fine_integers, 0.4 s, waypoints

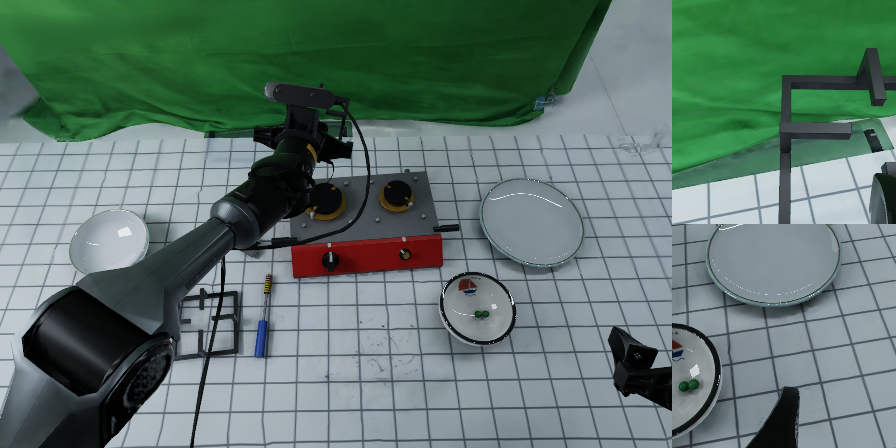R 211 -338 189, 74 -12 -66, -16 -99 0, 74. L 563 62 148, 86 -9 -50, -16 -98 -8, 6. Camera 89 18 676, 49 1 -87, 1 -100 0
21111,-33834,18861,27976,-2204,12559,7411,56330,6200,14842,27041,-2761,15610,565

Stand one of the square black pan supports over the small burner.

21107,-33834,18877,27974,-2202,12558,7452,47720,-7263,13287,28619,1249,13808,0
